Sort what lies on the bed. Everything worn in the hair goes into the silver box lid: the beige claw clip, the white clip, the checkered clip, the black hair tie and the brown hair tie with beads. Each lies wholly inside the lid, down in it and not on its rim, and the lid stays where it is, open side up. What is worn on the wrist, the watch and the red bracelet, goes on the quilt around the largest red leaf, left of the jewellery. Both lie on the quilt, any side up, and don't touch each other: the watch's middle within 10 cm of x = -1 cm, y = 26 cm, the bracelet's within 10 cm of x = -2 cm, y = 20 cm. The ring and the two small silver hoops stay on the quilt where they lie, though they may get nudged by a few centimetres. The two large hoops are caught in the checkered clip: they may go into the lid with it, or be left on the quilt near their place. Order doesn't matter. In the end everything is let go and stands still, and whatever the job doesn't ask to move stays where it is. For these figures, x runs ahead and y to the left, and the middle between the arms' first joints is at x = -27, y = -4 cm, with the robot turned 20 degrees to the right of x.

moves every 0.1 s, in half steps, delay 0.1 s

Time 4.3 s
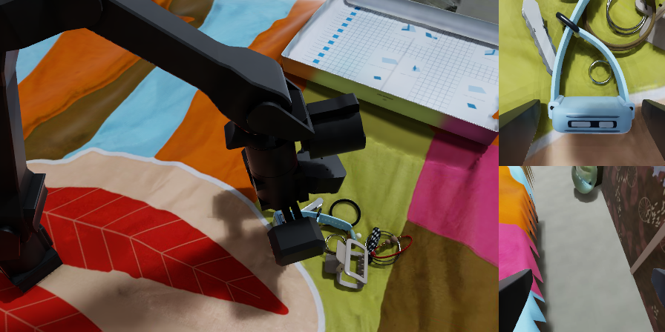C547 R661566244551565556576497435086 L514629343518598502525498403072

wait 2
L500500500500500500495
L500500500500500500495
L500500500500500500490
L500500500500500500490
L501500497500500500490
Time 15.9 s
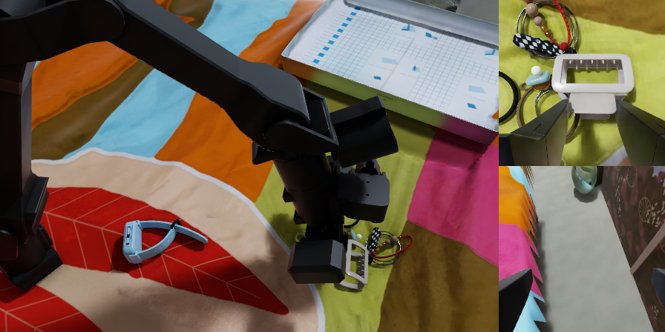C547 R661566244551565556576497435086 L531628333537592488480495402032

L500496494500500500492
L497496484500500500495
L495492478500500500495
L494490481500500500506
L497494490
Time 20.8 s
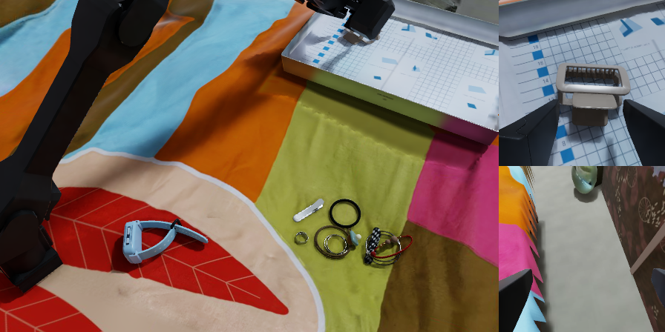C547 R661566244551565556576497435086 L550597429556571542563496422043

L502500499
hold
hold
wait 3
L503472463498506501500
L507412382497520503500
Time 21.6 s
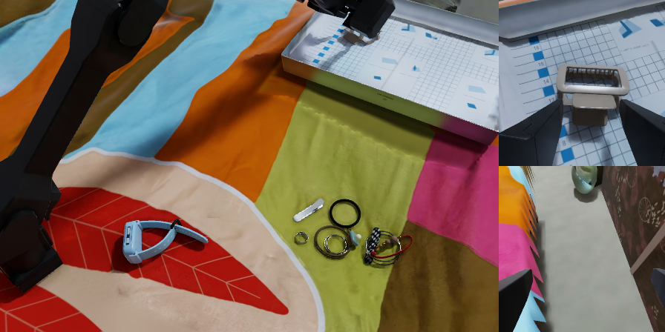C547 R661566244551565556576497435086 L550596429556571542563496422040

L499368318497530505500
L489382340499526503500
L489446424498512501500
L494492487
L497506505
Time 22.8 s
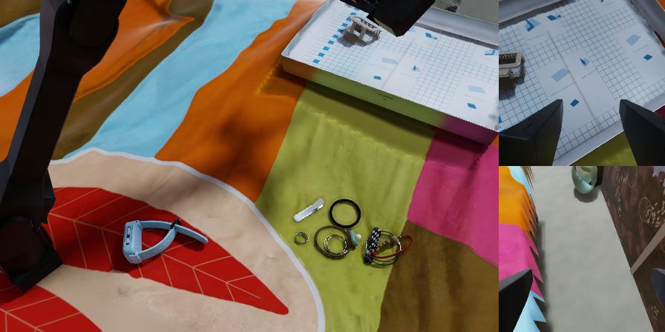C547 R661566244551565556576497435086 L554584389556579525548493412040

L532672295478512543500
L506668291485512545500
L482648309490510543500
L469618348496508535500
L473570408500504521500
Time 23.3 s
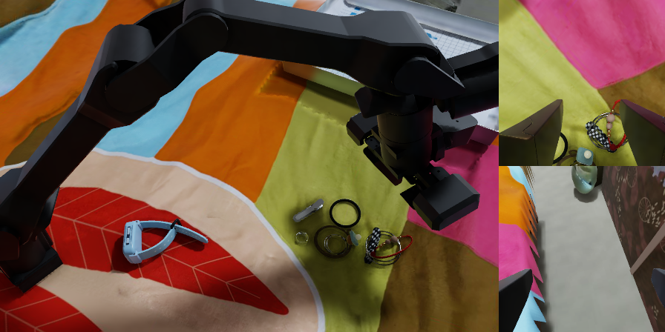C547 R661566244551565556576497435086 L555618344529595510541498409040

L487530466500502508500
L497506497
L499500504
hold
hold
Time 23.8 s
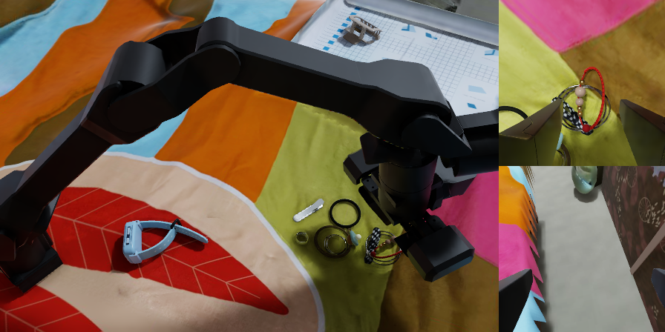C547 R661566244551565556576497435086 L552624336523597510540500408040

hold
L502504499501498502495
L503508501501500502495
L503512501501500502495
L500512500
L502510499
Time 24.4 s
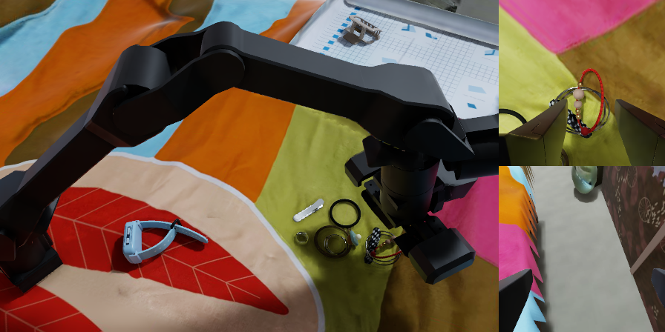C547 R661566244551565556576497435086 L553626336522597510540501408034

L501510502501498502500
L501510502
L501510504
L503510501
L501512502501500504500
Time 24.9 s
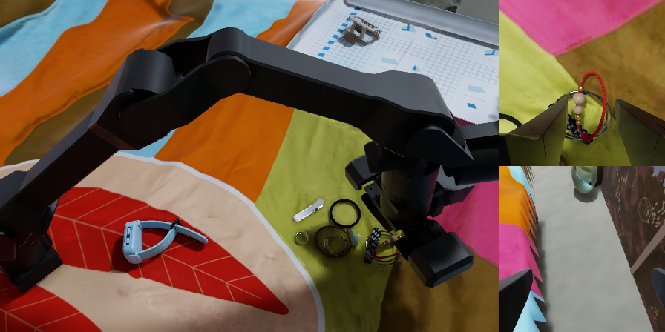C547 R661566244551565556576497435086 L553628336521597511540501408034

L500512500
L502510499
L501510502
L501508502
L500506500
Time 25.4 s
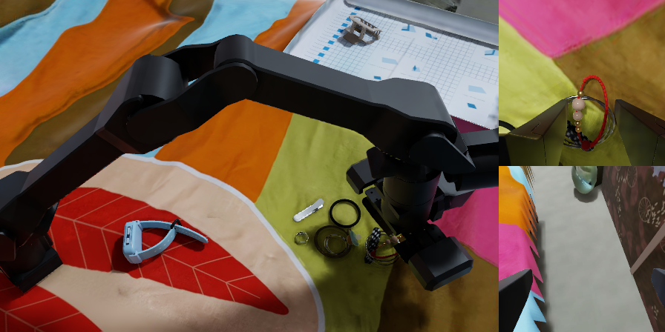C547 R661566244551565556576497435086 L554630337520597511540502408034

hold
hold
hold
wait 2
L500500500500500500495
L501498502500500500495
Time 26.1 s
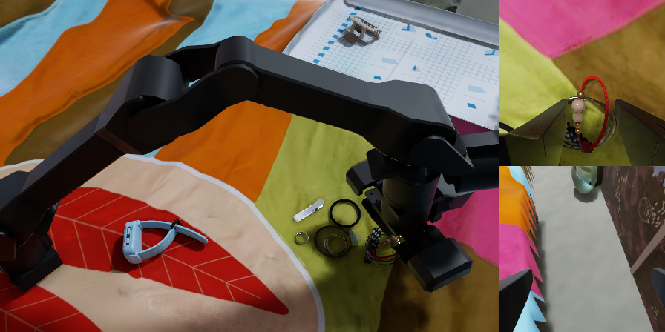C547 R661566244551565556576497435086 L554631337520597511540502408033

L500498500500500500495
L500500500503500501495
L500502500501500502495
L500502500500500500495
L500486500499500498495
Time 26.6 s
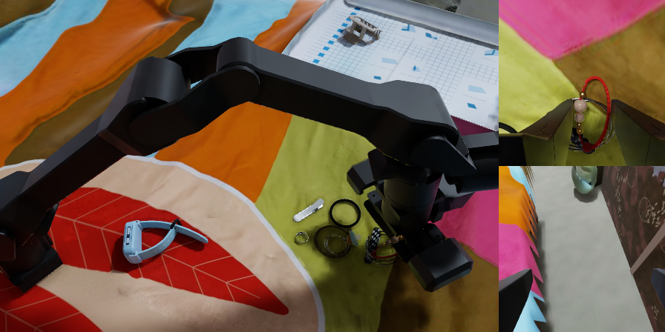C547 R661566244551565556576497435086 L554631337520597512540503408026

L498476501500498500495
L502468499500500500495
L501468497500500500508
L499470498
L500476500
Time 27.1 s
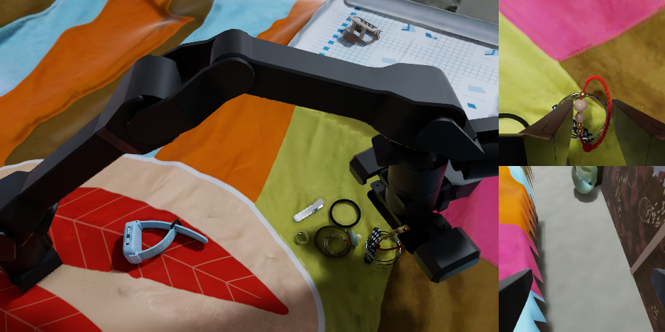C547 R661566244551565556576497435086 L554624337520597512540503409026

L500486500
L500496500
hold
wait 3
L497498499
L487496493501504502500
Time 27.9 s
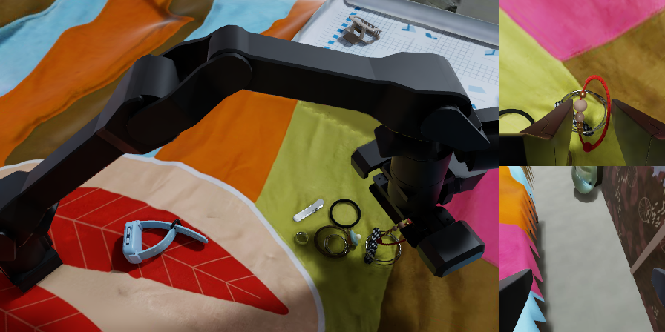C547 R661566244551565556576497435086 L554622337520597512540503409026

L471494488500508506500
L456490480498514507500
L440488477497518509500
L427490475497520511500
L416490472497522511500
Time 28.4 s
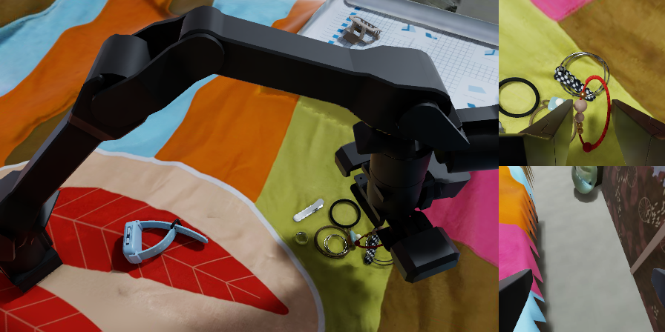C547 R661566244551565556576497435086 L542619333515599508529504404026

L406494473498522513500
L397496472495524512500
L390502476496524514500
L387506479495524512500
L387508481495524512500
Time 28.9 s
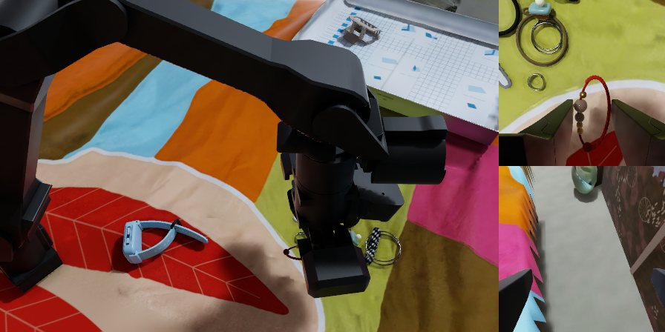C547 R661566244551565556576497435086 L519618327506600503511503401026

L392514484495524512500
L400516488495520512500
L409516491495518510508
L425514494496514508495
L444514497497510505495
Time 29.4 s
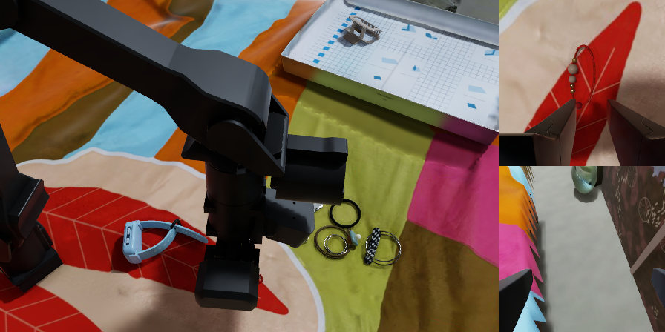C547 R661566244551565556576497435086 L494620325497600499494499400021

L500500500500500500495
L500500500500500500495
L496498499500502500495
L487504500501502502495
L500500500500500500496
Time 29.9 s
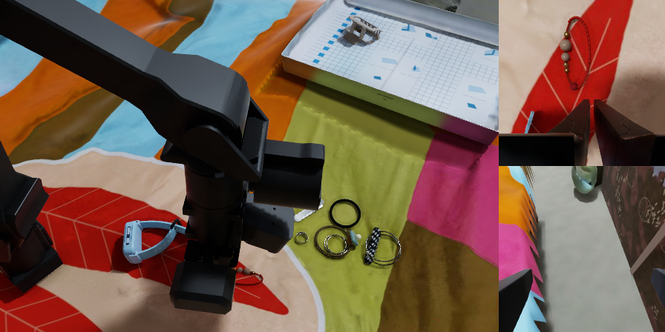C547 R661566244551565556576497435086 L490620324496600499491498400006

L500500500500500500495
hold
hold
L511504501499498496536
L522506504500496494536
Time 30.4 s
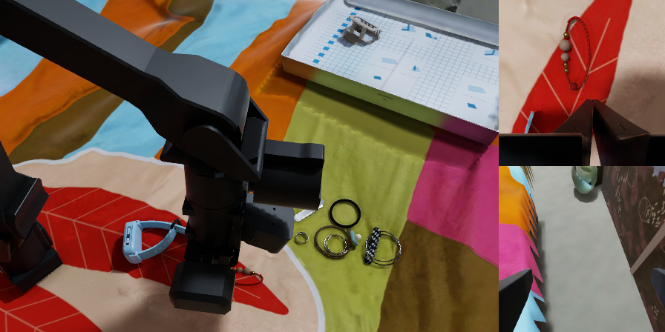C547 R661566244551565556576497435086 L490620324497600498491498400006

L525508505500496494524
L523508505500496494500
L520506504500496494500
L518508503
L516508503
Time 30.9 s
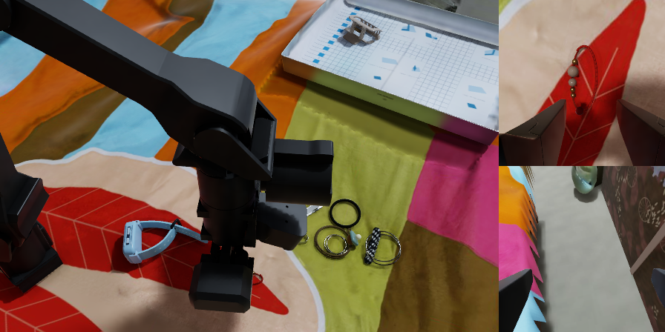C547 R661566244551565556576497435086 L496623325502600498493498400036

L513510502
L513506502
L511506503
L509506501
L509506501
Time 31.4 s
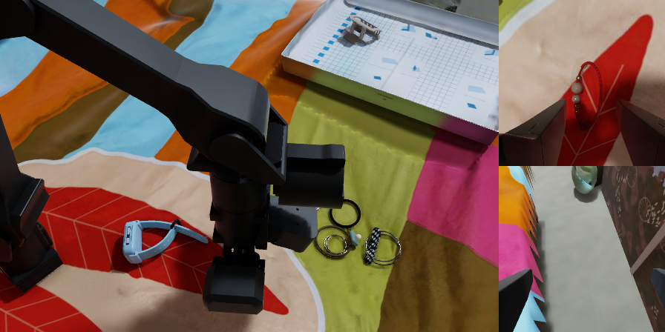C547 R661566244551565556576497435086 L499625326502600498494498400036

L506506500
L503508501
L501510502
L500510500
L500510500
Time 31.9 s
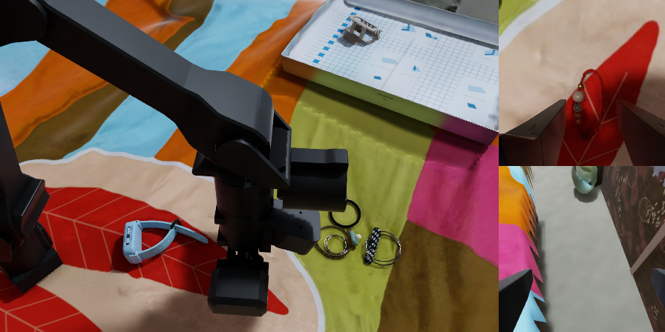C547 R661566244551565556576497435086 L500626326502600498494498400036

L500510500
L498510501
L498510501
L499510498
L499508498
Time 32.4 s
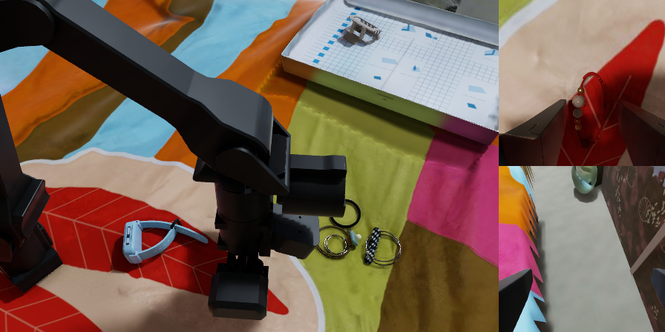C547 R661566244551565556576497435086 L500629326502600498494498400036

hold
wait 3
L500502500
L500504500
L500504500
hold
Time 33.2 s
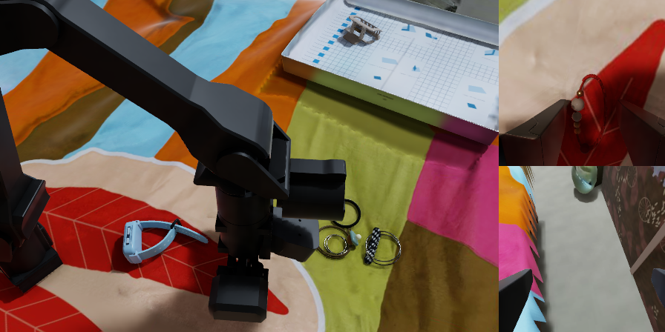C547 R661566244551565556576497435086 L500630326502600498494498400036

hold
hold
L500502500500500500495
L500500500498500501495
L500500500500500500495
L501500502500500500495
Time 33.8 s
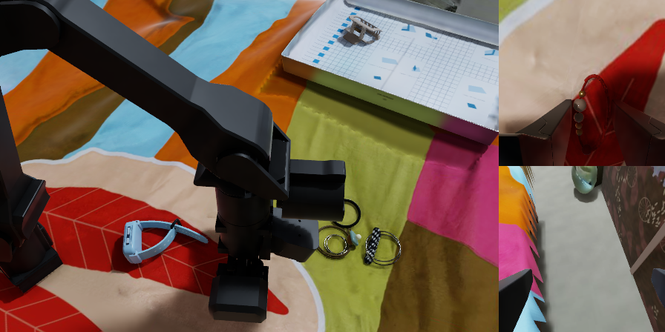C547 R661566244551565556576497435086 L500630326502600498494498400028

L500500500500500500495
L499500498500500500495
L500500500500500500495
L501500502500500500495
L500500500500500500495
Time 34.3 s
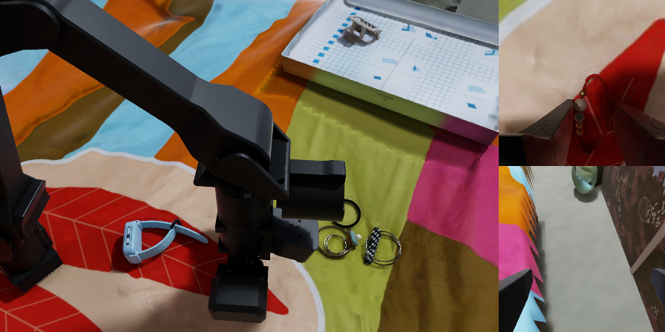C547 R661566244551565556576497435086 L500630326502600498494498400026

L500488500500500500508
L499476498
L502468499
L502476499
L501488502
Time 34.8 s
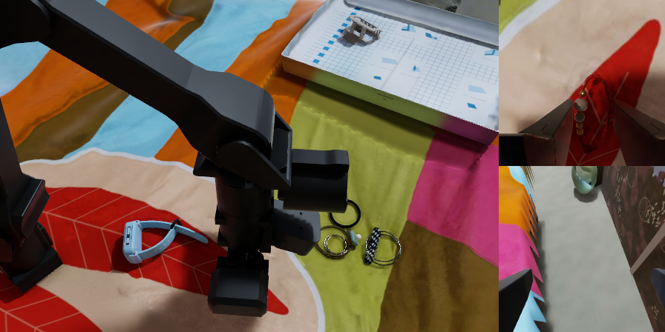C547 R661566244551565556576497435086 L500626326502600498494498400026

hold
hold
hold
L489502497
L480502496500502500500
L476502497
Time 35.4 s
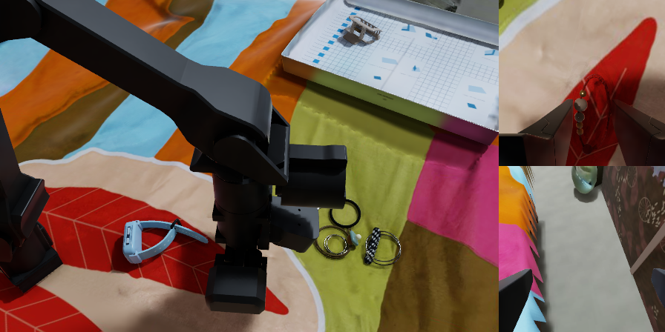C547 R661566244551565556576497435086 L498625326502600498493498400026

L480502498502504499500
L482502497
L484502497
L487502498
L487502498499502498500
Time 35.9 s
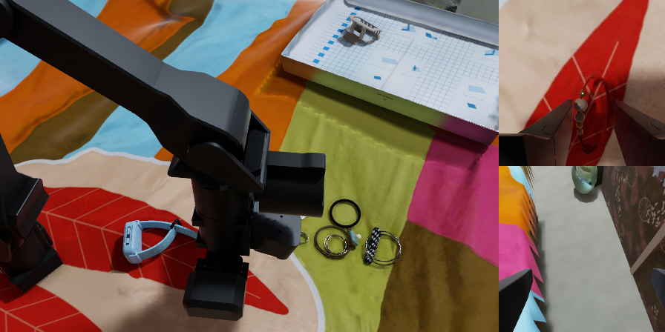C547 R661566244551565556576497435086 L494626325502600498491499400026

L487502500
L489500499
L493500498
L496504499
L496506499
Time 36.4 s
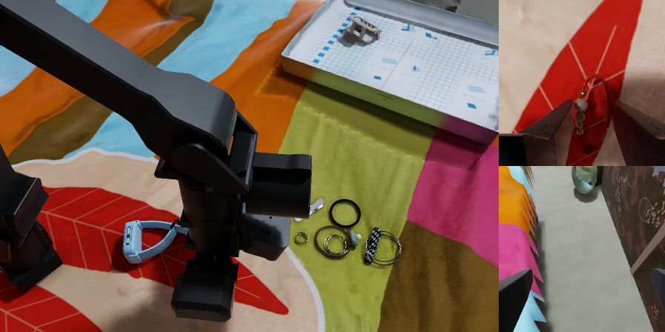C547 R661566244551565556576497435086 L491626325502600498490498400026

L494508500
L493506498
L494508500
L496506499
L494508500
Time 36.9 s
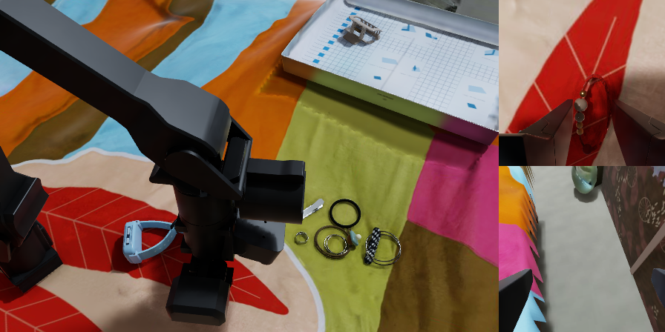C547 R661566244551565556576497435086 L490628324502600498490498400026

L494506500
L494506500
L496508499
L497506499
hold
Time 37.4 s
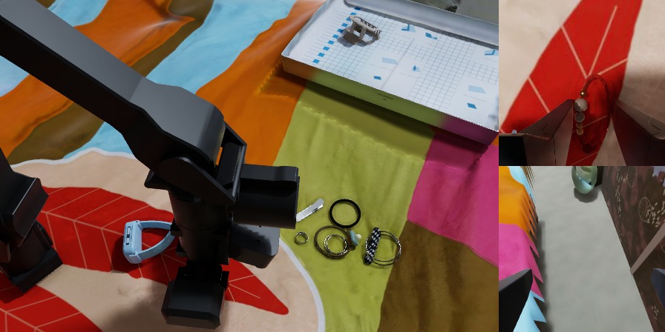C547 R661566244551565556576497435086 L488629324503600498490498400026

hold
hold
L498496501500500500520
L500494500500500500520
L500484500500500500512
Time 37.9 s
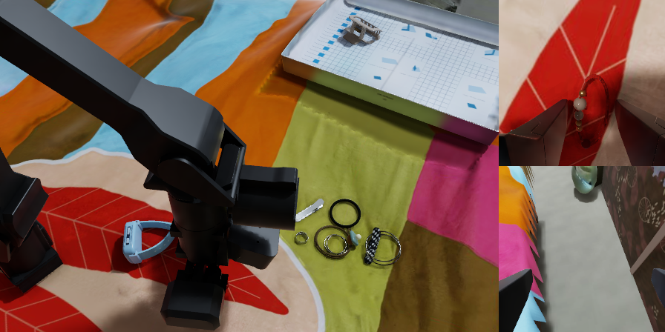C547 R661566244551565556576497435086 L488629324503600498490498400041

L500474500
L500468500
L498468501
L502468499
L500470500
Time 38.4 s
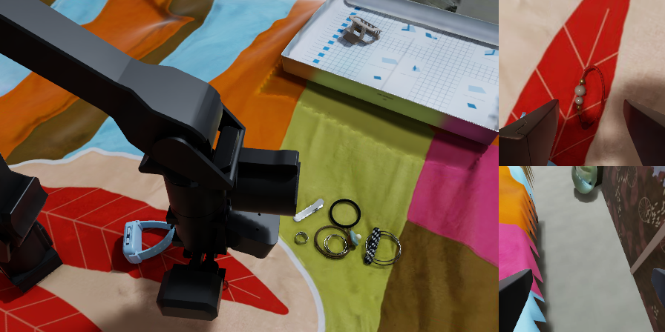C547 R661566244551565556576497435086 L488622324502600498490498400046

L501482502
L500494500
hold
hold
L513502508503496497500
L542508527511484488500
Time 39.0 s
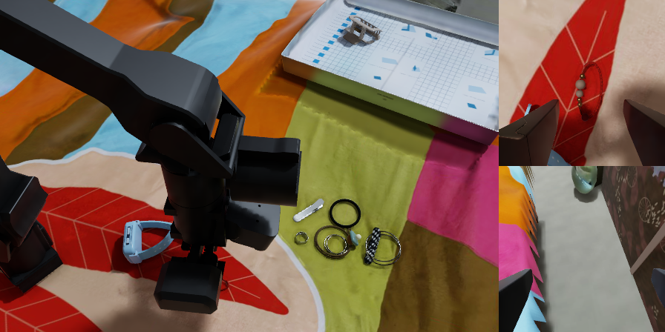C547 R661566244551565556576497435086 L488620324503600498490499400046

L582512548518468476500
L611514572525454465500
L622514589527446460500
L619508597527446458500
L601502594525448459500
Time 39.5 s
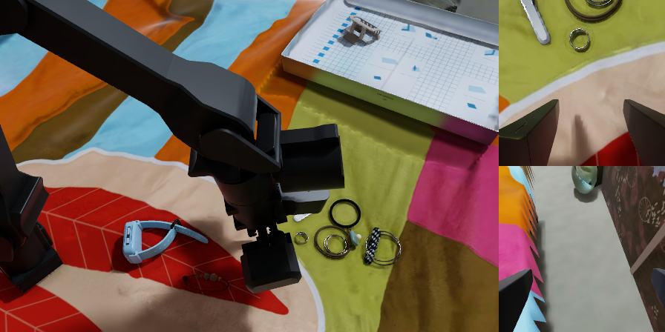C547 R661566244551565556576497435086 L511624339524595521525515404046

L575500579521456466500
L545498549512472477500
L519498521503490491500
L506498505
hold
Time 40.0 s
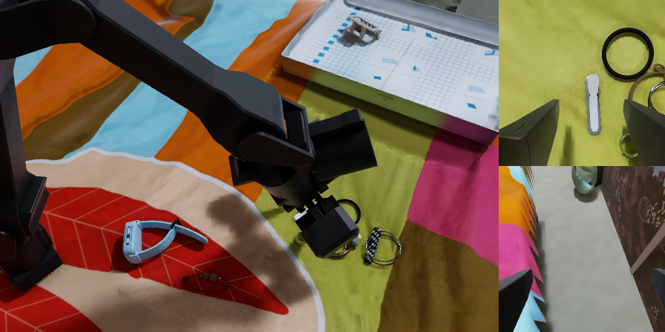C547 R661566244551565556576497435086 L524626352534585540552518416046

hold
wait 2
L503504501500500500495
L501510504500500500495
L503512503500500500495
L503512501502500499495
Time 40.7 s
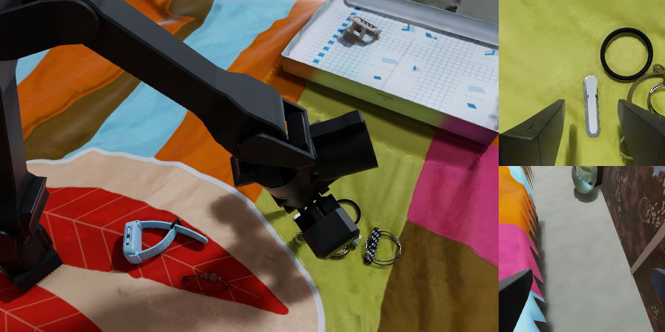C547 R661566244551565556576497435086 L525627353535585540552518416039

L503510501500500500495
L503510503499500498495
L503508503499500498495
L503510501500502500495
L503508501
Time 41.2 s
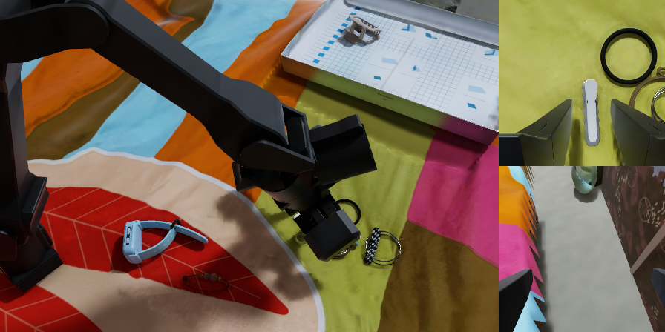C547 R661566244551565556576497435086 L525629353536585540552517416025

L501510504
L503510501500500500495
L503510501499500498495
L501510504
L501506502
